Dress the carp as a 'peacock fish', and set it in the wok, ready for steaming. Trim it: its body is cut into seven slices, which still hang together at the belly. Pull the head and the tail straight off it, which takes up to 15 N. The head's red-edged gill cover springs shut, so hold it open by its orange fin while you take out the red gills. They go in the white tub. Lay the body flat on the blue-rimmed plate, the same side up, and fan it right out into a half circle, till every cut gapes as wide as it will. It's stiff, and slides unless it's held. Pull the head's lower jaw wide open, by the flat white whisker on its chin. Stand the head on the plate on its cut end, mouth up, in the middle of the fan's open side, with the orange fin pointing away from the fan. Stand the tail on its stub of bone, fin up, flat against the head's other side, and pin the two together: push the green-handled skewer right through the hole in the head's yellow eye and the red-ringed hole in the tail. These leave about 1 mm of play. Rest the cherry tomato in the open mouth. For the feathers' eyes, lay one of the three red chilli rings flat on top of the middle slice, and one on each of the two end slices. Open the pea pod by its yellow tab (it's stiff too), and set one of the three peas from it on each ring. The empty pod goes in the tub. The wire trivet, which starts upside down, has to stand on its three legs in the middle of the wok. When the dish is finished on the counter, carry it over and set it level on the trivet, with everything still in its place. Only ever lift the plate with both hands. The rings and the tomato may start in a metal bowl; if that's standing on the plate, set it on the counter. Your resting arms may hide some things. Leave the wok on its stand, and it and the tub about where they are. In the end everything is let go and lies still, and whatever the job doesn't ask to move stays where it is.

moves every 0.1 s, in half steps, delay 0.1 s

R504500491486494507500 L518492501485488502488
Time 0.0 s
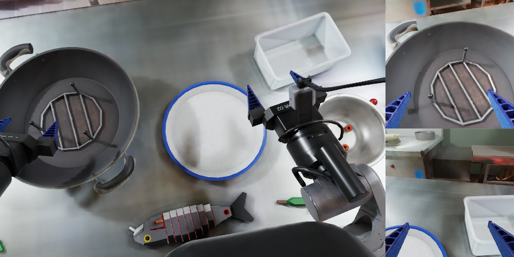C572 R542665334468524592594499533104e589658211 L412667310509557582600498491103e418656200

R509500482469488515500 L535482501472478503488
R516492477463488517500 L561466497468476504479
R515490473456488518500 L564470485462470505485
R512492470454492517500 L570472468460468502478e409388615
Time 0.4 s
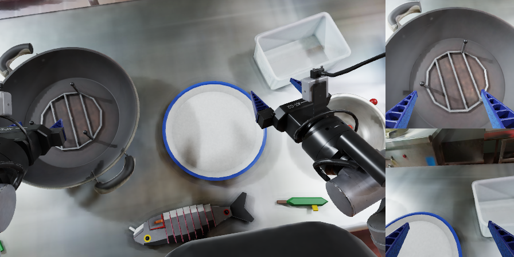C572 R543666328456544578590523538104e602652219 L420664307492576564599500513079e412649216

R511492472454496517500 L569476456463466501485e360302596
R501500465450500516495 L560496420456456503479e377262594
R499502465449502514495 L560504396450448502486e430258606
R488502460449506514500 L556514370448438501478e477290599
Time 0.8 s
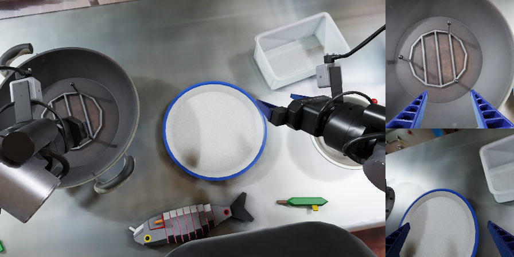C572 R544666321449561561585544528101e610645229 L434661302487586549596499527056e401628233

R486504459449510512500 L553518357448432501485e512338590
R473508454450512510500 L559526352455430499477e531400574
R467512450450514508500 L565532358462436496484e539458557
R457514443451516506500 L572550374473446493484e535506540
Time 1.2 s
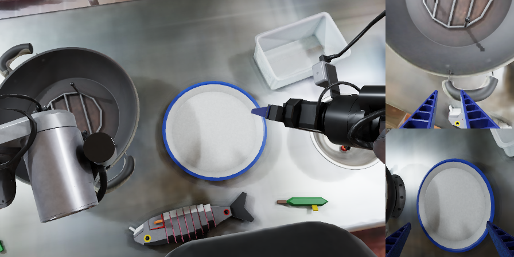C572 R539667310447576537581558498099e609642242 L449667273478597509574510567024e401606247

R453516441451520504500 L568560396482454491492
R444518436451522504495 L554570417490458491500
R439520431451522504495e486492538 L546578433496460493500
R433524425452524500495e489490534 L530584456503464495500e502530492
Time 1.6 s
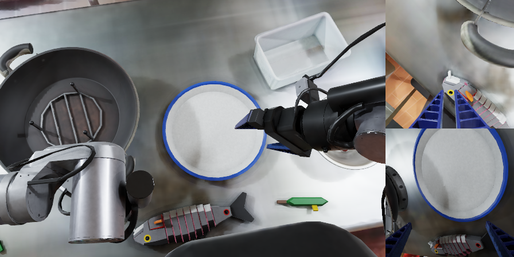C572 R530671299448584519577555467096e605643249 L460678258483598497551512585016e406611251

R433528423455526497500 L518586471509468496500e497520489
R425530415457526497500 L500568485513476499500
R419532411457528497500e462516521 L497550489508484500500
R417536406460532494500e460516519 L498526493504494499500
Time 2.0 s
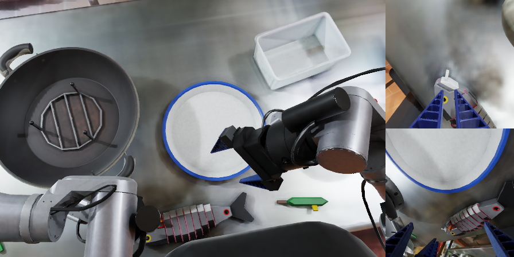C572 R515677283452587501566538435093e599645254 L463693254486599501532504595016e406616249

R417540406463534493500 L500508494e500484508
R414546402465534491500 Le502474515
R417554404468536490500e435538489
R432556421476534490500e450528487
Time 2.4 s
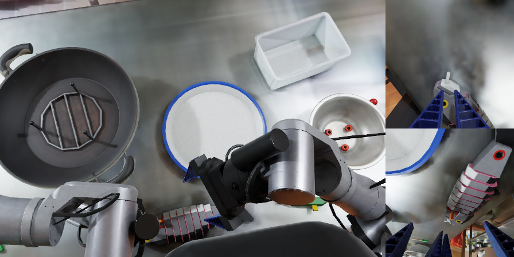C572 R498686266456589491545514412093e588651254 L463695254487599502531502595016e405615249

R446558443483530487500
R464548464488524491500
R477538476493516494500 Le505480512
R490520489497508497500e494502500 Le505482512
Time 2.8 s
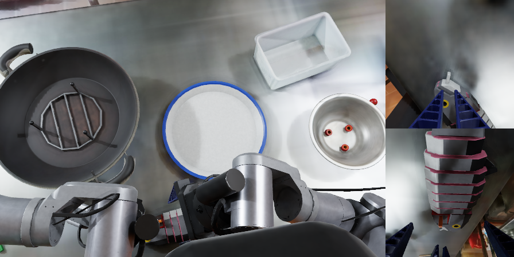C572 R489696256460591490527501404093e580656251 L463695253487599502530502595016e405615249

R494504492e500496508
hold
hold
hold
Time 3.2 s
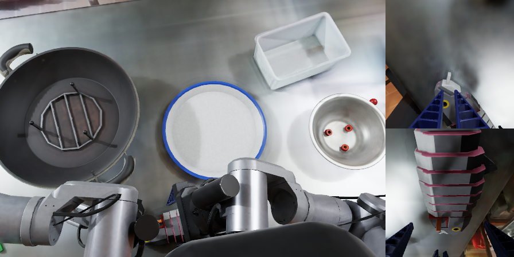C572 R488697255461591490525500403093e579656251 L462695253486599502531502595016e406613250

hold
hold
hold
hold
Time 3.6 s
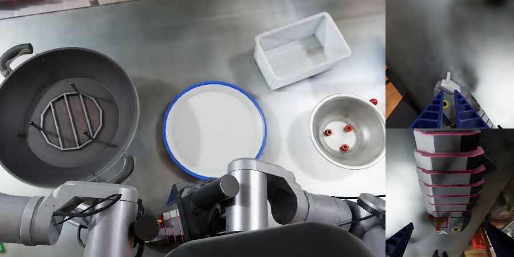C572 R488698255461591490525500403093e579656250 L462695253486599502531502595016e406613250

R495516497 L498518501
R489530495 L496532501
R489532493 L494534499498498501500
R491516494 L499520498
R493514496 L500516500
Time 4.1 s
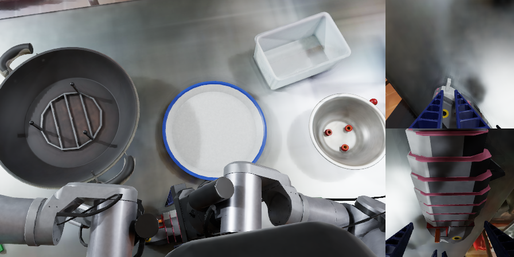C572 R486702254461592490524500403093e579657249 L461700254486599501530503595016e406615249

R491514496500502500500 L500518500
R493514496 L500518500
R491512494 L500516500
R493512496 L500514500
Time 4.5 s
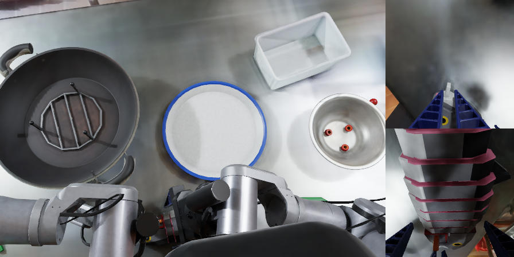C572 R485705254461592490523500403093e578658248 L461703254486599501530503595016e406617249

R493510496 L498514500
R493510496 L500514500
R495508497 L500512500
R497504497500500500460 L500506500
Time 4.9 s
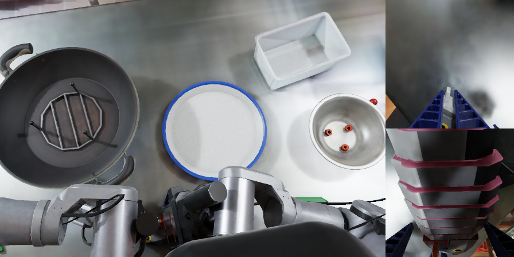C572 R484708254461592490523500403093e578658247 L461706254486599501530503595016e406618248

R496500499500500500460
R497498497500500500460
R499500498500500500460
R499500498500498500460
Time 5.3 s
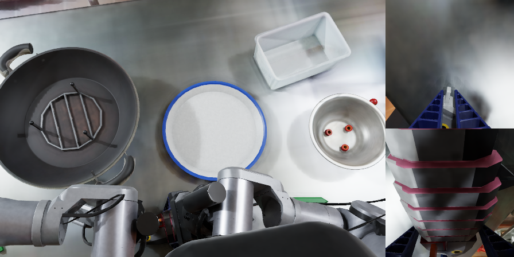C572 R484708254461592491523500403075e577658247 L461706254486599501530503595016e406618248

R499498498500498500460
hold
hold
hold
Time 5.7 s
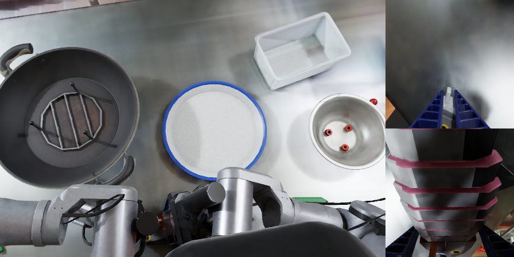C572 R484708253462592490524500403075e577658247 L461706254486599501530503595016e406618248

hold
L502500507505498497500
L502500515512496495500
L502498517516494494500
L504498517518494492500
L509498515517494492500
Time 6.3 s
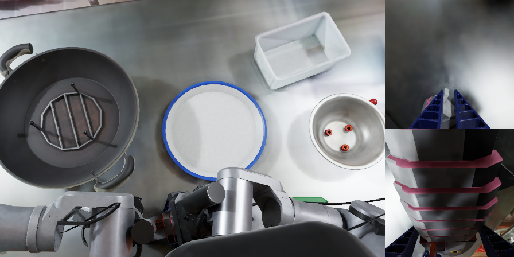C572 R484708253462592490524500403075e577658247 L462706257490599510527493596016e404618246

L509498513512492493500
L507498506505494495500
L507498504503496497500
L510498509505494497500
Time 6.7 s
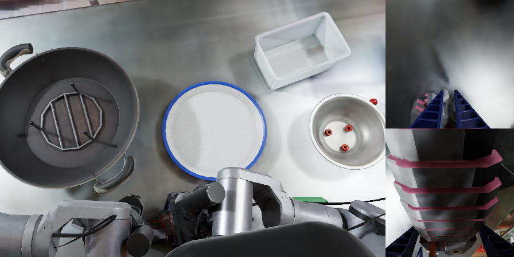C572 R484708253462592490524500403075e577658247 L463706259493598517522485596016e403619244

L512498509505494497500
L513498505503496497500
L513500505501494496500
L513500505500494498500
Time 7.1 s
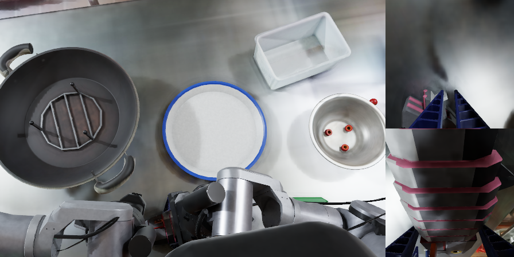C572 R484708253462592490524500403075e577658247 L465706261494598519518482597016e403621244

L510500502
L504498499
hold
R500502502500502500460
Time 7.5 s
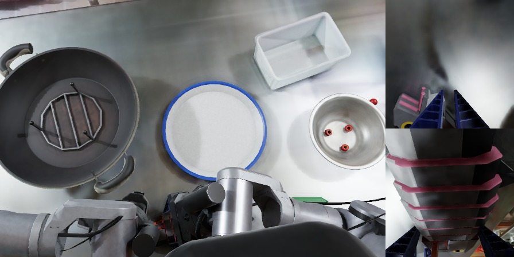C572 R484708253461592490524500403072e577658247 L466706262494598519516482597016e404621245

R501502502500502500460
R502502500500500500460
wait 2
L497472503497498495507
L492446506494496490507
